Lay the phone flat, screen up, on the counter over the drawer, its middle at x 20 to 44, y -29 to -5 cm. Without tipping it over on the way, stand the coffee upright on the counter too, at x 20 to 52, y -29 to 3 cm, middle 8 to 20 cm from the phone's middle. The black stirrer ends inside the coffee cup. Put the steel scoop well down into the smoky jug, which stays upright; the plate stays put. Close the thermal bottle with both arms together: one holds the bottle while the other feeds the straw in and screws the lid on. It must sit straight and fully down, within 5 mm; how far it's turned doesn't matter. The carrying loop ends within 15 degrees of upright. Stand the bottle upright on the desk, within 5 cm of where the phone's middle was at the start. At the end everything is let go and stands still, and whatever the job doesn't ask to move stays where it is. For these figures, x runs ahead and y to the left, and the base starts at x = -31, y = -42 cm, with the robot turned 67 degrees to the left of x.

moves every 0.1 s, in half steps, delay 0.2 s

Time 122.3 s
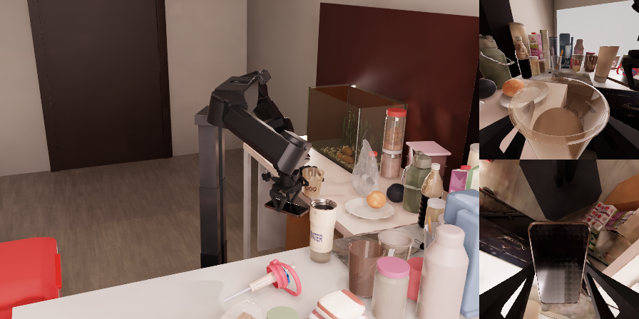C519 R538692672493600505561500579075e535607606 L575687722556500417417500444080e555660832

B501492480
B501492480
B501492480
B501491480
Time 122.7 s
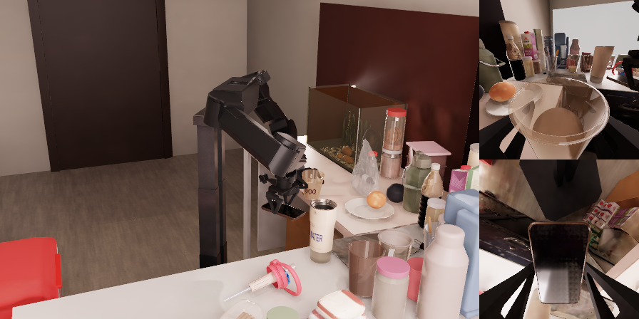C519 R534692667493600506564500577075e529607602 L574687716553500415415500447080e558660826

B501491480
B501491479
B501491479
B501491480
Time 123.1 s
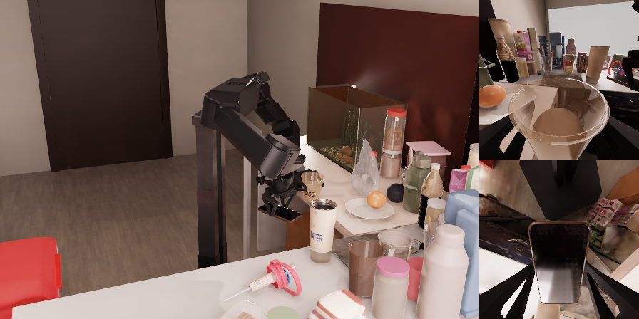C519 R531692662493600506567500574075e523607597 L573687709549500413413500451080e561660820

B501491480
B501492480
B501492480
B501492480
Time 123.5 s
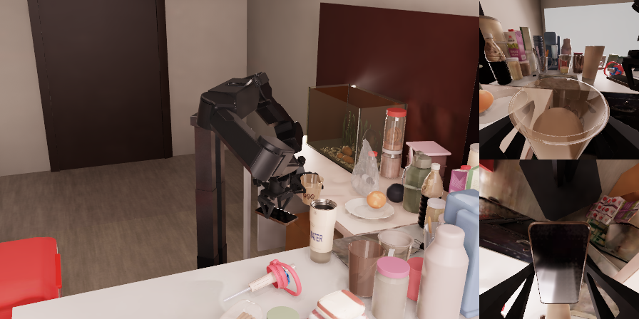C519 R527692658494600506570500571075e517607593 L571687703546500411411500454080e564660814

B500491479
B500491480
B500491479
B500492479
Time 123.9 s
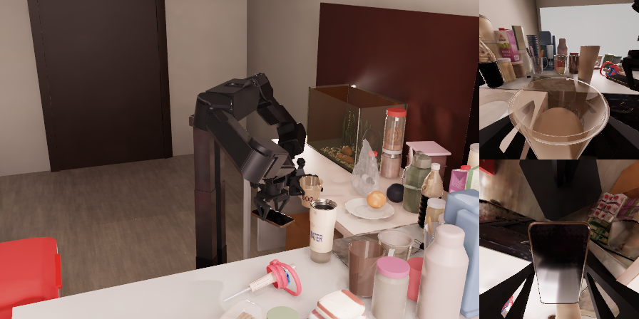C519 R524692653494600506573500568075e511607589 L569687697542500409409500458080e566660809

B500492480
B500492480
B500491480
B499491480
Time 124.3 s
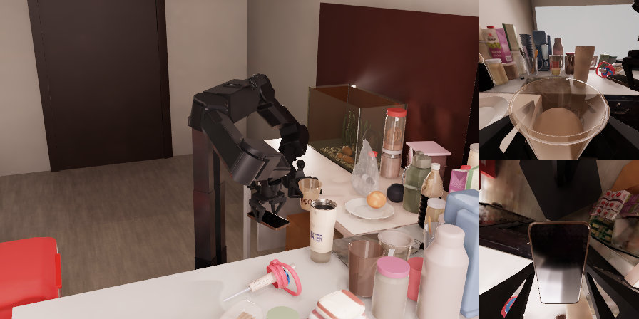C519 R520692649494600507576500565075e504607586 L567687691538500408408500462080e569660802

B499491480
B499491479
B499491479
B499491480
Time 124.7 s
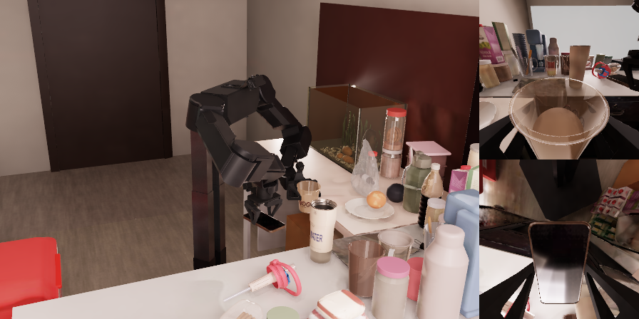C519 R516692645494600507578500562075e498607582 L565687685535500406406500465080e571660796

B499491480
B499491480
B499491480
B499491479
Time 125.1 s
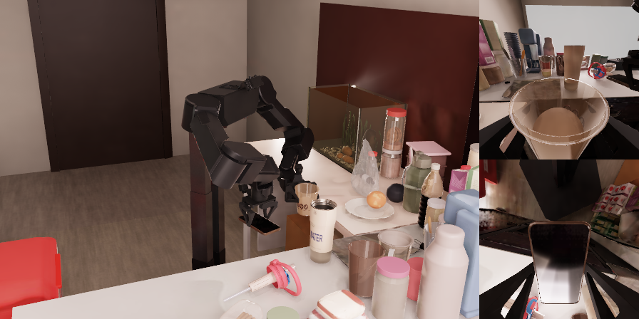C519 R512692641495600507581500559075e491607579 L562687679531500405405500469080e573660790

B499491479
B499491479
B499491480
B499492480
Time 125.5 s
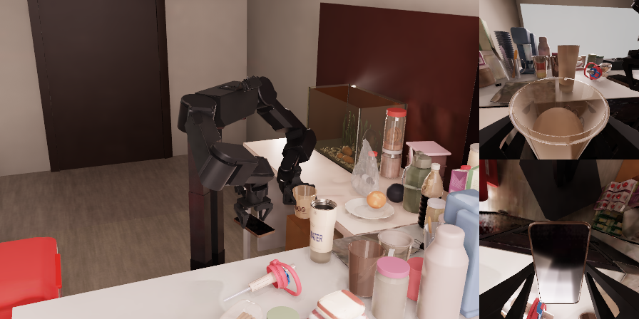C519 R507692638495600507583500556075e484607576 L559687674527500404404500473080e574660784

B499492480
B499492480
B500491480
B500491480
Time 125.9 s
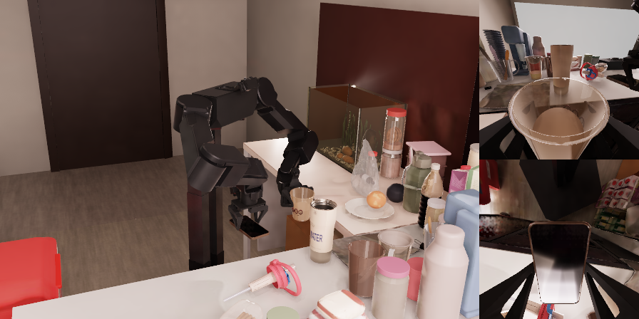C519 R503692634495600508585500552075e477607574 L556687668523500403403500477080e575660778

B500491479
B499491479
B499491479
B499491480
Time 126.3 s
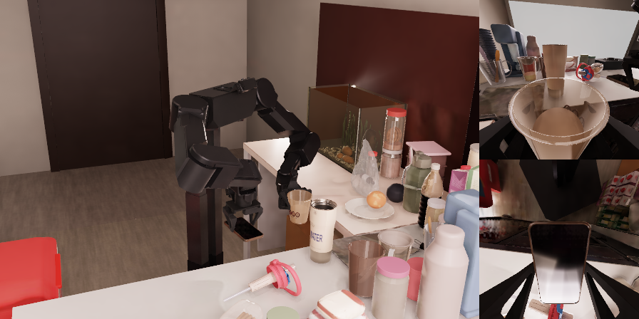C519 R498692631496600508587500549075e470607572 L553687663519500402402500481080e577660771

B499491480
B499491480
B499491480
B499491480
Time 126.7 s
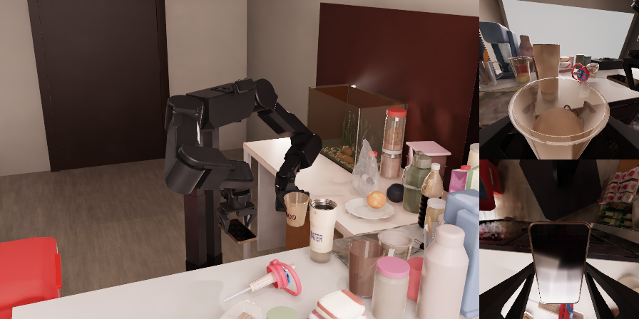C519 R493692628496600508589500545075e463607570 L549687657515500401401500485080e577660765

B499491480
B499491480
B500493485
B500495491
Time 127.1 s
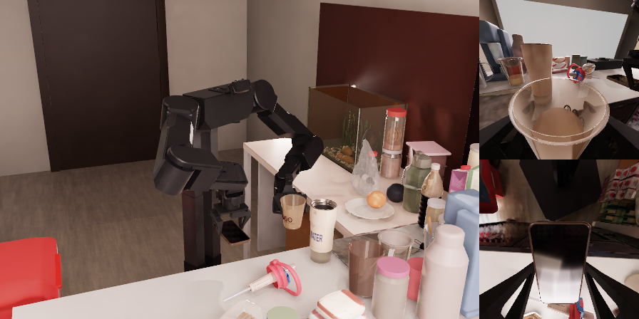C519 R488692625496600508591500542075e456607568 L545687652511500401401500489080e578660759

hold
hold
hold
hold
